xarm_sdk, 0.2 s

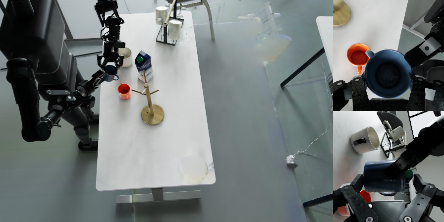R 262 -44 180, 60 76 -26, 39 0 92, 88. L 283 -31 174, -15 -61 -78, -89 -26 38, 66. Camera 562 -919 1443, 1 46 -89, 100 -3 0
right.set_servo_cartesian([262.5, -43.5, 180.2, 105.5, -17.3, 137.0])
right.set_gripper_position(844)
left.set_servo_cartesian([283.1, -30.5, 173.9, 154.0, -30.0, -59.8])
left.set_gripper_position(630)

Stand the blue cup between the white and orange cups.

right.set_servo_cartesian([251.7, -80.1, 182.6, 106.4, -17.0, 136.7])
right.set_gripper_position(850)
left.set_servo_cartesian([293.5, -3.1, 149.7, 159.5, -32.6, -60.2])
left.set_gripper_position(242)
